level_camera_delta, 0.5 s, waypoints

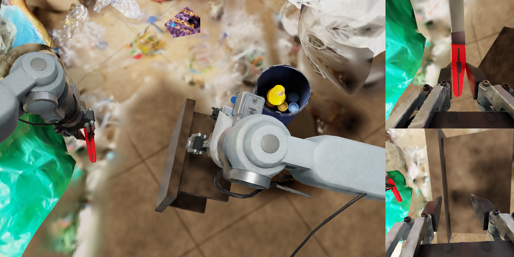R 16 846 240, -27 93 24, 93 32 -20, 45. L -258 956 306, 7 100 -5, 97 -6 24, 21. Camera 1192, 0 95 32, 100 0 0

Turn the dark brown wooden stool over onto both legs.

R465491512498498481501 L500500500500500500479
